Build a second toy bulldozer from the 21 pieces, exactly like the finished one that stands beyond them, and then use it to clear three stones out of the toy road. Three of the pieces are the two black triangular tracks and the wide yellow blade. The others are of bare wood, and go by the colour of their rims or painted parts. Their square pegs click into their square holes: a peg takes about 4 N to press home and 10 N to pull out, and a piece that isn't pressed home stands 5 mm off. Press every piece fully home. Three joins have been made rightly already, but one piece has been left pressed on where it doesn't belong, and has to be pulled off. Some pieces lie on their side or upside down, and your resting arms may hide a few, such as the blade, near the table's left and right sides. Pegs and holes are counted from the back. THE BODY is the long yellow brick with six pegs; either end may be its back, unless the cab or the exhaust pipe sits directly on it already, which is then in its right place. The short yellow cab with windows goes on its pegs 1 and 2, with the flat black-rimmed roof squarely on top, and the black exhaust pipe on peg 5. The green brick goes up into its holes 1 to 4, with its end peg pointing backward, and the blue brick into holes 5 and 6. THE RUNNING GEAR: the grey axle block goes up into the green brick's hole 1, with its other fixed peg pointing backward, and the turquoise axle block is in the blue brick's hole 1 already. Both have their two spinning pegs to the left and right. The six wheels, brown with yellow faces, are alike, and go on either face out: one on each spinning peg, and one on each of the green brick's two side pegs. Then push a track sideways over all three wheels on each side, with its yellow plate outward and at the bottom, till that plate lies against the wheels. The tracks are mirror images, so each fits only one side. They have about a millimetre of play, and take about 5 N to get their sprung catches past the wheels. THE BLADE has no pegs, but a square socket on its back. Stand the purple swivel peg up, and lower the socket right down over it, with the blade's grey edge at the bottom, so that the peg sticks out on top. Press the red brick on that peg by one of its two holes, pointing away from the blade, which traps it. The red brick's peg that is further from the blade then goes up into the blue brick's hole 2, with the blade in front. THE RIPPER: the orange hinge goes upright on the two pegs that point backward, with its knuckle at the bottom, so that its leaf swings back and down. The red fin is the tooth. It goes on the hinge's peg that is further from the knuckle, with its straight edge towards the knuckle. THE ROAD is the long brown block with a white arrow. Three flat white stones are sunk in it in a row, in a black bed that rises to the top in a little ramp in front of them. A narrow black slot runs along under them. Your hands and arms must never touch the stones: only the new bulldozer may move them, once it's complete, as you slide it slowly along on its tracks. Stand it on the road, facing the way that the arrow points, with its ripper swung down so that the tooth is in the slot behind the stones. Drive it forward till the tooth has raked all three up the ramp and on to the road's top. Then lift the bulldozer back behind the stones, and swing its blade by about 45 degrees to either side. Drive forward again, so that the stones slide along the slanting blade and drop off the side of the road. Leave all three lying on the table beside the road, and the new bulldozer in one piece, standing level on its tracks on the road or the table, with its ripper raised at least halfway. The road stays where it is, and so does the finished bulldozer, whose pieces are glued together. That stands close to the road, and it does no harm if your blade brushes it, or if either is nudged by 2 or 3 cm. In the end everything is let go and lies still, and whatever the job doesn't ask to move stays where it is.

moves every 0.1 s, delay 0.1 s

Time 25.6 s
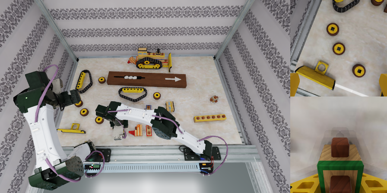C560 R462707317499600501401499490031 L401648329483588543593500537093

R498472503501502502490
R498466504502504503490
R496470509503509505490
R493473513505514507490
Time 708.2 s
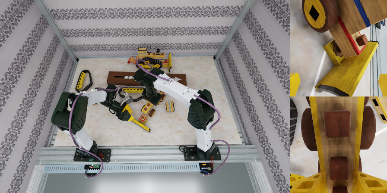C560 R508682345502600502584499446031 L479697331580553474520434427092

R499505500
R498505501
R497505502
R497505503
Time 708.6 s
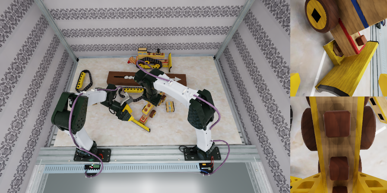C560 R508683345503600501584498445031 L479697331580553474520434427092

R497505503
R497505503
R497504503
R497505503
R497505503
R497504503
R497505503
R497504503
R497504503
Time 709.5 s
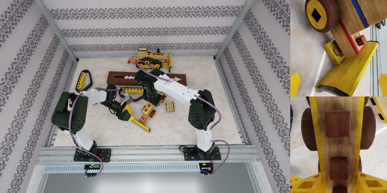C560 R508683345503600501584498446031 L479696331580553474520434427092

R497504503
R497504503
R497504503
R497504503
R497504503
R497504502
R498504502
R498504502
R498504502
R498504502
R498504502
R498504502
R498504502
R498504502
R498504502
R499502501
R500500500
R500496500
R500492499
R500488499
R500484499
R500481499
R499477500
R501479498
R503483496
R506488493497500497490
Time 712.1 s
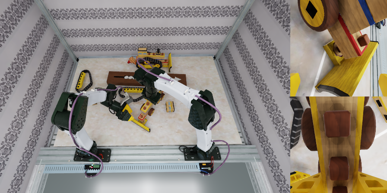C560 R506680347499600504584503446031 L479696331580553474520434427092

R507489492497500496490
R506489493497500497490
R506489493498500497490
R506489494498500497490
